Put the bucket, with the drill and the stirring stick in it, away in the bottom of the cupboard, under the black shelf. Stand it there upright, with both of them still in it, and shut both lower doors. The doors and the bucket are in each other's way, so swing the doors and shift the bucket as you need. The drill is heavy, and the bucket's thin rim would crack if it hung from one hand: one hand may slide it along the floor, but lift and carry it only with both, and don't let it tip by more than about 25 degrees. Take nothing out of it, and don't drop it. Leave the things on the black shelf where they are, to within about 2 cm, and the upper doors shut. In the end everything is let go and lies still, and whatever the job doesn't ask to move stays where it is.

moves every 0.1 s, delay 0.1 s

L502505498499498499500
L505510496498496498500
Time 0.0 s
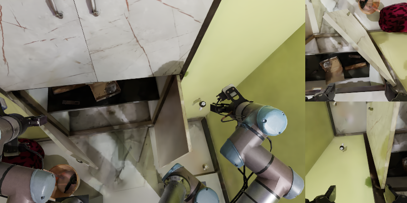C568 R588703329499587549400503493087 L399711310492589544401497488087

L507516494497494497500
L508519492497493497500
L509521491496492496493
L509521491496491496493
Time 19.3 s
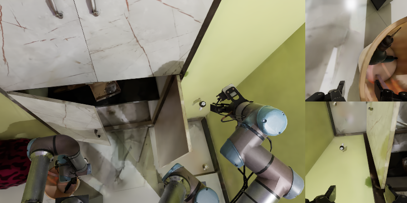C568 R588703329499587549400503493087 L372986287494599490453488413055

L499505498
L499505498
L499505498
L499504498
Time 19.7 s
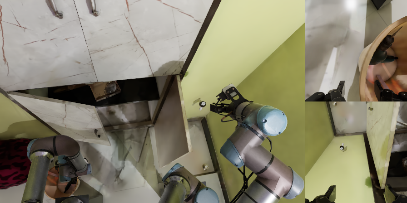C568 R588703329499587549400503493087 L372987287494599490453488413055

L499504498
L499502498499500500460
L499501498499500500460
L500500498499500500460
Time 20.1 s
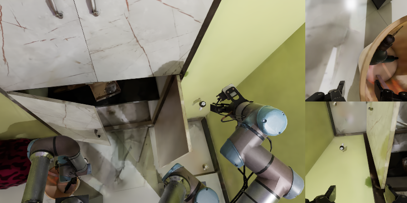C568 R588703329499587549400503493087 L372988287494599490453488413055

hold
L500500499500499500460
L500500499500499500474
L500500500500499500484
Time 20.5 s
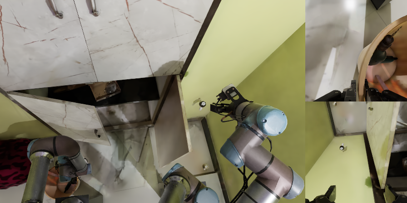C568 R588703329499587549400503493087 L372988287494599489453487413015

L500500500500500500484
L500500500500500500487
L500500500500500500487
L503498501500501500487
L505497502500502500490
L511497503500504500490
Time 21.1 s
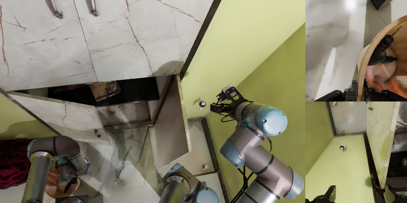C568 R588703329499587549400503493087 L372988287494599489453487412012

L516497505500506500490
L519498507500507500490
L522498507500508500490
L523499507500509500490
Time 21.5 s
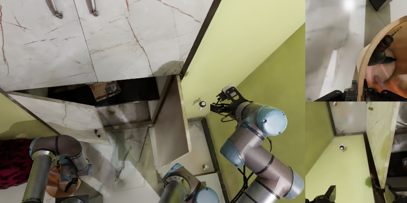C568 R588703329499587549400503493087 L375988287493599489450487414012

L524499506500509500490
L525500505500509500490
L525500504500509500490
L525500504500509500490
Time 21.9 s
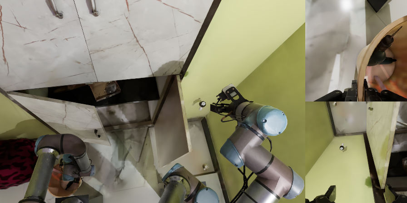C568 R588703329499587549400503493087 L381987289493599490444487418012

L525500504500509500490
L525500503500509500490
L525500503500509500490
L525500502500509500490
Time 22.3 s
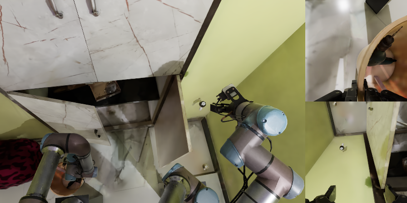C568 R588703329499587549400503493087 L387987290492599490438487422012

L525500501500509500490
L525500501500509500490
L525500500500509500490
L525500500500509500490
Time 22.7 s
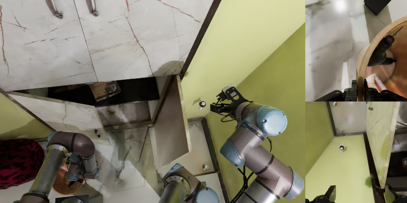C568 R588703329499587549400503493087 L393987291491599491433487427012

L526500500500508500490
L525500500500508500490
L525500500500508500490
L525501499500509500490
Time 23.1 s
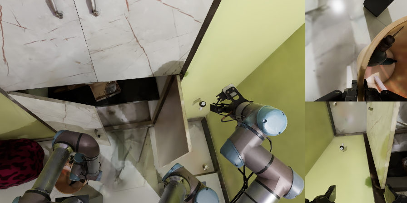C568 R588703329499587549400503493087 L399987291491599492428487432012

L525501498500509500490
L525500498500509500490
L525500497500509500490
L525500497500509500490
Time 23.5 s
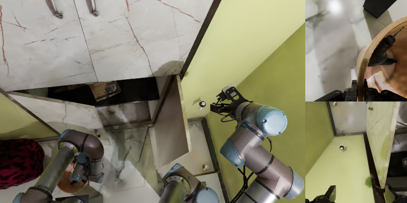C568 R588703329499587549400503493087 L404988291490599492423487437012

L526500497500509500490
L526500497500508500490
L520500498500506500490
L519500497500506500490
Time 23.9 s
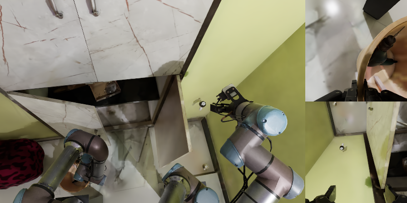C568 R588703329499587549400503493087 L411987290490599493419487443012

L519500497500506500490
L521500496500507500490
L523500496500508500490
L524500496500508500490
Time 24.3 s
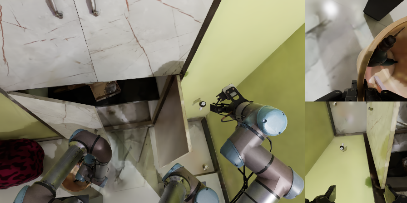C568 R588703329499587549400503493087 L415987290489599493416487447012

L524500496500508500490
L525500496500508500490
L525500495500508500490
L519500496500506500490
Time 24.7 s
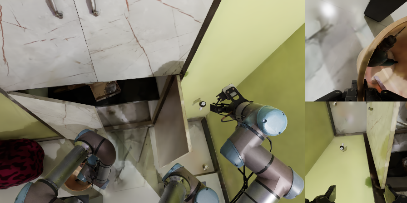C568 R588703329499587549400503493087 L421987289489599494413487452012

L519500496500506500490
L519500496500506500490
L521500496500506500490
L523500496500506500490
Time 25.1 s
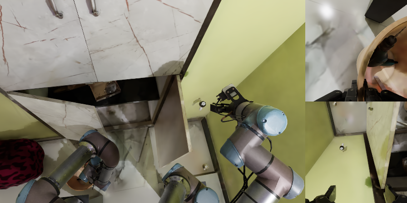C568 R588703329499587549400503493087 L425987288489599495411488456012

L524500495500506500490
L524500495500507500490
L524500495500507500490
L524500495500507500490
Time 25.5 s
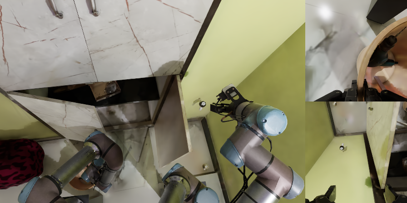C568 R588703329499587549400503493087 L431987288488599495409488461012

L519500496500505500490
L519500497500505500490
L519500497500505500490
L521500497500505500490
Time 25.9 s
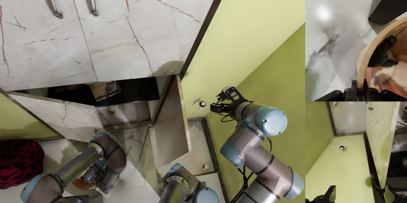C568 R588703329499587549400503493087 L436987287488599496407488465012

L523500497500505500490
L525500497500505500490
L526500498500505500490
L527500498500505500490
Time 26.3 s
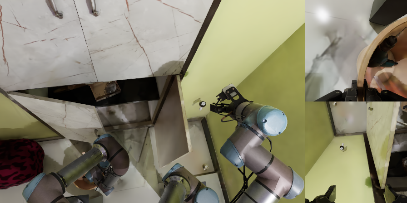C568 R588703329499587549400503493087 L441987286488599496406487469012

L527500499501505500490
L521500499501504500490
L521500500501504500490
L522500500500504500490
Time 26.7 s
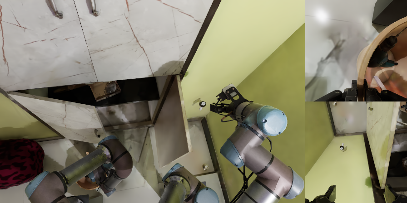C568 R588703329499587549400503493087 L446988285488599497405487472012

L523500501500504500490
L525500501500504499490
L526500500500503499490
L527500500500503499490
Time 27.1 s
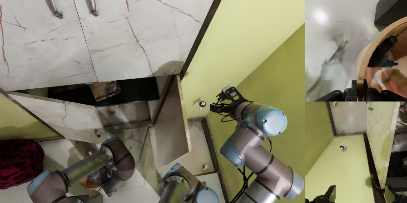C568 R588703329499587549400503493087 L452988285488599497404487476012

L528500500500503500490
L528500500500504500490
L522500500500503500490
L522500501
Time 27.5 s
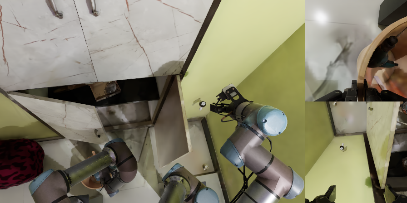C568 R588703329499587549400503493087 L457988285488599497403487478012

L522500501
L524500501501502500490
L526500501
L526499502501503500490
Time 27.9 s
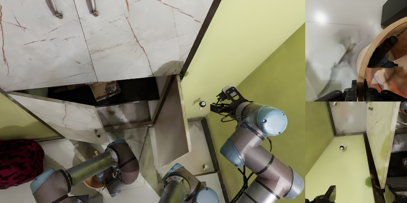C568 R588703329499587549400503493087 L462988285488599497403487479012

L527499502
L527499502
L527500502500502499490
L522500502
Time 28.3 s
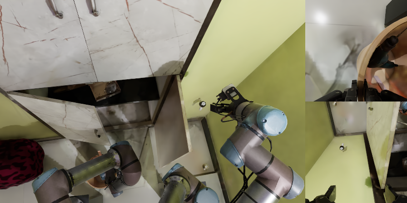C568 R588703329499587549400503493087 L468988285487599498403487481012

L522500502
L522500502
L524500503500502500490
L526499503
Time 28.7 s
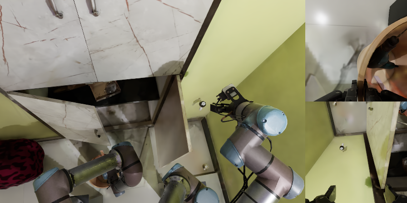C568 R588703329499587549400503493087 L473988285488599498402488482012

L527499503
L527499503
L528499503
L528500503
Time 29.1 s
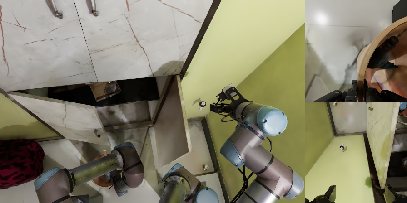C568 R588703329499587549400503493087 L478988286487599498402487483012

L522500503
L522500503
L522500504
L524499504
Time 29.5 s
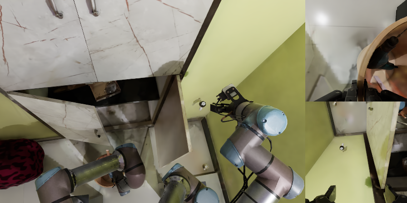C568 R588703329499587549400503493087 L483988286487599498402487483012

L526499505
L527499505
L527499505
L528500505
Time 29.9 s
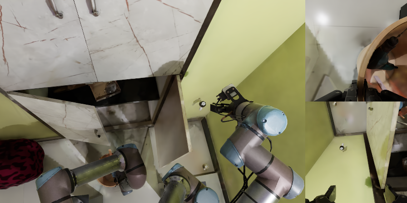C568 R588703329499587549400503493087 L489988287487599498402487483012

L528500504
L522500503
L522499504
L521499504
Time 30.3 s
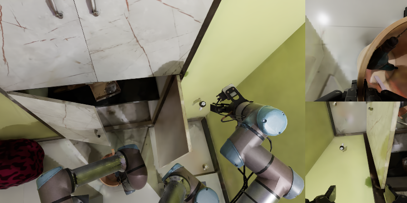C568 R588703329499587549400503493087 L494988288487599498402487483012

L522499505
L522499505
L521499505
L520499504
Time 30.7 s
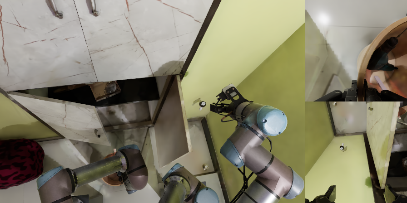C568 R588703329499587549400503493087 L498988289487599498402487483012

L519499504
L517499503
L516499503
L515499503
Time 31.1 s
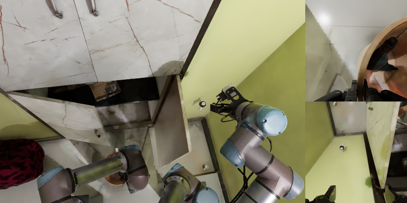C568 R588703329499587549400503493087 L502988290487599498402487483012

L514499503
L513499503
L512499503
L511499502
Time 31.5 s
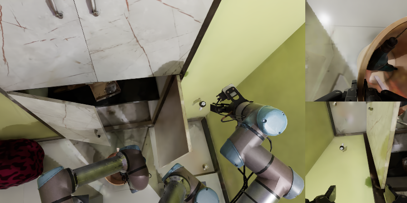C568 R588703329499587549400503493087 L505988290487599498402487483012

L510499502
L509499502
L509499502
L508499502
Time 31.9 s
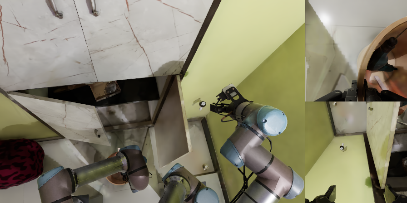C568 R588703329499587549400503493087 L506988291487599498402487483012

L508500501
L508500501
L507500501500499499490
L507500501
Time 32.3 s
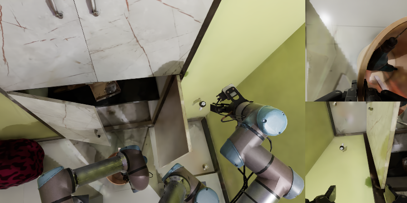C568 R588703329499587549400503493087 L507988291487599498402487483012

L506501501
L506501501
L506501501
L505502501
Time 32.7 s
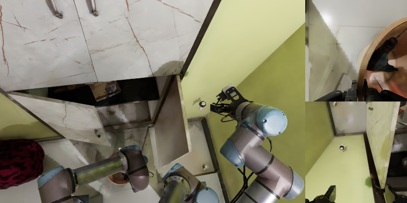C568 R588703329499587549400503493087 L509988291488599498402488482012

L504501501
L503501501
L503500500
L502500500500500500535
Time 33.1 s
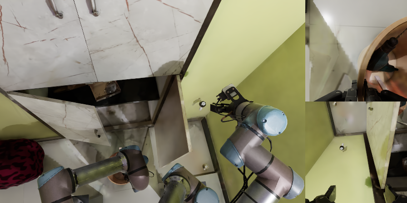C568 R588703329499587549400503493087 L510988292488599498402488482012

L502500500500500500535
L501500500500500500535
L501500500500500500535
L500500500500501500524
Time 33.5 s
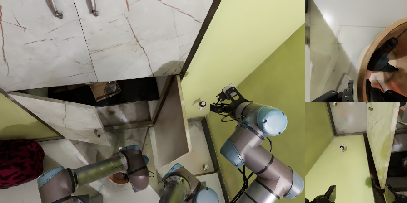C568 R588703329499587549400503493087 L510988292488599498402488482031

L500500500500500500509
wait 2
L501485500
L502471500
L499447500498499501500
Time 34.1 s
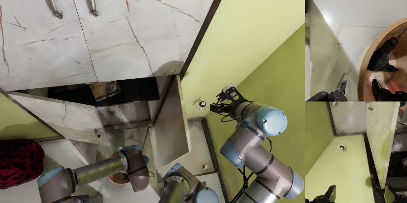C568 R588703329499587549400503493087 L510987292488599498402488482047

L497428500496497502500
L488416499491492504500
L479409499487487506500
L480429498488488506500
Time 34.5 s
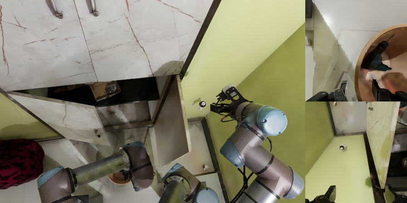C568 R588703329499587549400503493087 L510973292487599494403486480047

L475428498485485507500
L472426497483484508500
L468418497480481509500
L474434497484485507500
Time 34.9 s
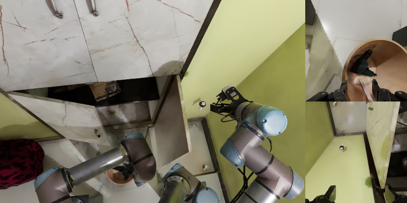C568 R588703329499587549400503493087 L504954291482596481407477471047

L472430497483484507500
L470427497482483508500
L468419497481481508500
L465412498481481508500
